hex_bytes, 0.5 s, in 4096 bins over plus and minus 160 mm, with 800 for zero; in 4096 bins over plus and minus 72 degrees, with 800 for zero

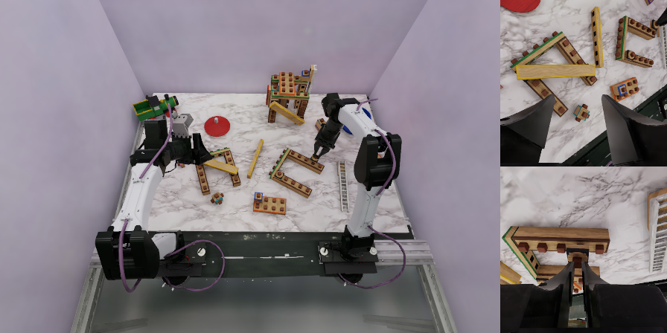R 296 854 539, -4 100 2, 86 4 -51, 13. L -152 740 456, 55 58 60, 84 -41 -36, 66. Camera 939, 2 87 48, 100 -2 0

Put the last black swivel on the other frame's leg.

8098017F68068037FBFFF8008008008008008003FE
